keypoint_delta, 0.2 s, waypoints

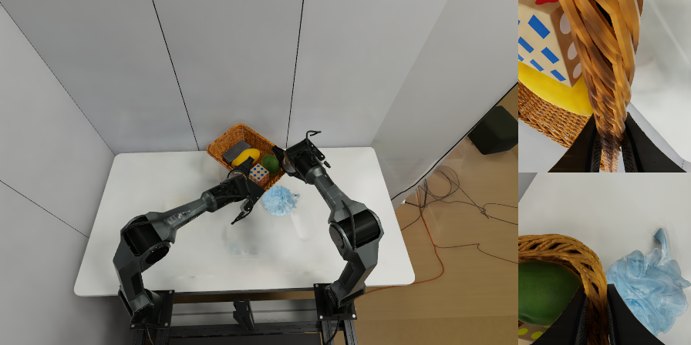R 98 810 542, -3 91 41, 71 31 -64, 11. L -79 810 512, -8 74 66, -58 51 -64, 13. Camera 1020, 0 84 54, 100 1 0

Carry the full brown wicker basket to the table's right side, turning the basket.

R536487452538502497516495506 L528484493549491514539504490
